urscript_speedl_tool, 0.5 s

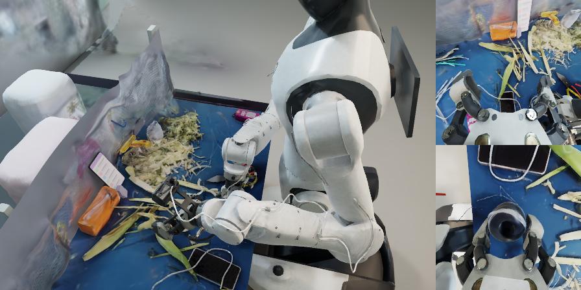R 35 914 499, -13 82 -56, -97 0 24, 70. L -136 726 415, -72 58 39, 48 1 88, 120. Camera 968, 0 73 68, 100 0 0

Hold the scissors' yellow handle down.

speedl(in_tool([-0.051, 0.004, -0.071, 0.00, -0.01, 0.02]), a=5) # right
rq_move(34) # right
speedl(in_tool([0.000, 0.000, 0.000, 0.00, 0.00, 0.00]), a=5) # left
rq_move(0) # left
